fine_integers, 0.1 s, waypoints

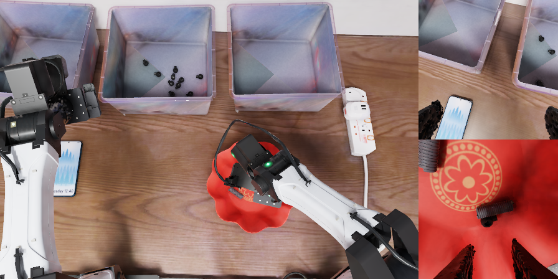R 256 -119 62, 17 -21 -96, 95 -21 21, 32. L 390 345 250, 62 15 -77, 23 -97 0, 89. Camera 57 45 914, 35 0 -94, 2 -100 1
25575,-11914,6173,22553,17785,92,3167,39010,34528,24952,-28687,-3317,-10235,8925

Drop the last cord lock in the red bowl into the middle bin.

25012,-12390,6267,22410,18005,263,3222,38961,34531,24945,-28732,-3322,-10226,8923
